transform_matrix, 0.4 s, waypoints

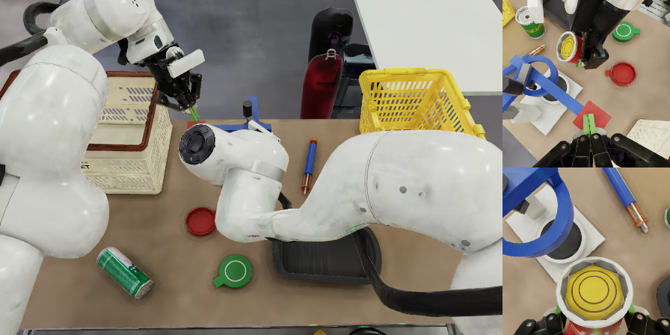R 474 -21 88, 33 -27 -90, -62 -79 0, 68. L 588 111 211, -40 -41 -82, -72 69 1, 0. Camera -10 -4 864, 57 -2 -82, -2 -100 2
right matrix: 0.713 -0.617 0.334 0.474 -0.557 -0.787 -0.266 -0.021 0.427 0.004 -0.904 0.088; gripper: 0.068
left matrix: -0.563 -0.722 -0.402 0.588 -0.593 0.692 -0.412 0.111 0.575 0.006 -0.818 0.211; gripper: 0.000

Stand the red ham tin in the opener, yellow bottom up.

right matrix: 0.578 -0.277 0.768 0.493 -0.168 -0.961 -0.220 -0.026 0.799 -0.001 -0.601 0.075; gripper: 0.028
left matrix: -0.563 -0.722 -0.402 0.588 -0.593 0.692 -0.412 0.111 0.576 0.006 -0.818 0.211
